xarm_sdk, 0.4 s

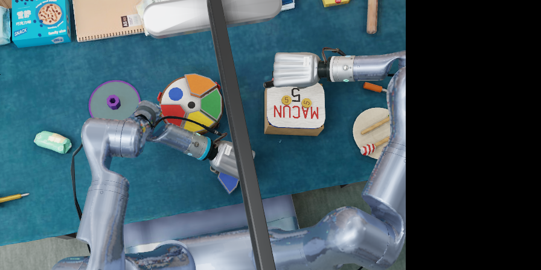R 406 -229 168, -1 0 -100, 15 99 0, 64, tips -12 91 132, -22 141 148, -29 85 92, -45 83 82, -60 78 70. L 225 -64 36, -16 8 -98, -46 -89 0, 56, tips -1 86 126, 15 131 146, 19 66 66, 34 65 59, 50 71 53. Camera -5 43 1221, 28 -4 -96, -15 -99 0
right.set_servo_cartesian([406.3, -229.3, 168.0, 180.0, -0.5, 171.2])
right.set_gripper_position(563)
right.move_thumb(-12.1, 90.8, 132.2)
right.move_index(-21.9, 140.7, 148.0)
right.move_middle(-29.5, 84.8, 92.0)
right.move_ring(-45.0, 82.8, 82.0)
right.move_little(-60.0, 77.9, 70.3)
left.set_servo_cartesian([224.8, -64.3, 36.4, -180.0, 10.3, -27.7])
left.set_gripper_position(498)
left.move_thumb(-0.9, 85.7, 125.8)
left.move_index(14.8, 131.2, 146.1)
left.move_middle(18.7, 65.5, 66.3)
left.move_ring(33.8, 65.5, 59.1)
left.move_little(49.9, 71.2, 53.2)

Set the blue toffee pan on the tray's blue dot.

right.set_gripper_position(627)
right.move_thumb(-12.0, 91.2, 131.8)
right.move_index(-22.0, 140.1, 148.0)
left.set_servo_cartesian([231.3, -69.2, 59.9, -181.0, 9.4, -20.2])
left.set_gripper_position(366)
left.move_thumb(-0.8, 84.8, 126.7)
left.move_index(14.7, 131.8, 146.2)
